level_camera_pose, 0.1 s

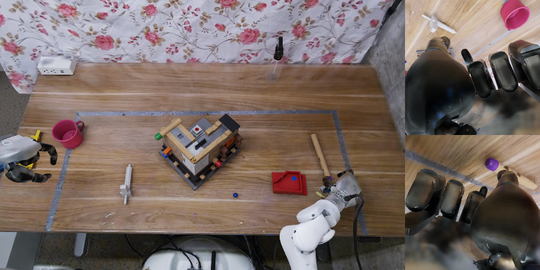R 446 987 389, -2 80 60, -98 10 -16, 31, tips 1 -151 239, 2 -191 240, 9 -150 145, 31 -152 139, 49 -153 126. L -410 770 327, 27 96 -3, 5 1 100, 27, tips -33 153 225, -31 189 223, -17 159 128, 3 163 122, 21 171 111. Camera 1041, 0 87 49, 100 0 0
R611747347498580560402510484031t500500500i500500500m500500500r500500500l500500500 L398693332527596497505501600027t500500500i500500500m500500500r500500500l500500500

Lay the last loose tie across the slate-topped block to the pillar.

R612749347500580560402510485032i500501500 L398692334527596498506501600029i500499500
